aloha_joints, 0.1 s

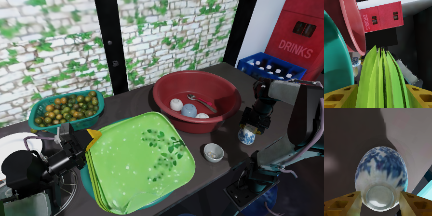R joints -41 73 45 -54 2 22, 166 -456 81, 9 -11 -99, -89 -46 -3, 38. L joints -5 85 26 71 73 -92, 283 128 238, 21 -98 6, -17 2 99, 47. Camera -87 117 651, 65 -36 -67, -48 -88 0
[-0.079, 1.489, 0.461, 1.235, 1.272, -1.612, 0.49, -0.711, 1.270, 0.787, -0.949, 0.031, 0.392, 0.41]

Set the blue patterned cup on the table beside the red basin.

[-0.079, 1.489, 0.461, 1.235, 1.272, -1.612, 0.02, -0.718, 1.299, 0.750, -0.942, 0.041, 0.384, 0.00]
